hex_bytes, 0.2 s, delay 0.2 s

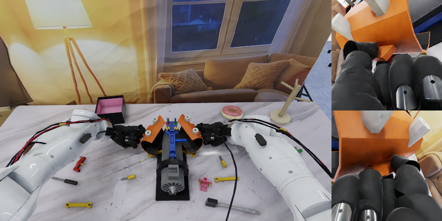R 111 604 506, -92 -6 38, 6 -100 0, 9, tips -49 -119 187, -38 -135 193, -50 -116 104, -25 -109 113, -14 -106 108. L -92 608 494, 96 -2 27, 2 100 2, 9, tips -13 127 204, -5 132 199, -23 116 122, -2 109 119, 11 106 111. Camera 703, -1 70 71, 100 2 0

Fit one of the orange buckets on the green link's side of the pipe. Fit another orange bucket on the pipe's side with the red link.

7EB7EB81C85B7EE854FFF8008008008008008008008008008008008008008008008007FB8028167F37FEFFF800800800800800800800800800800800800800800800
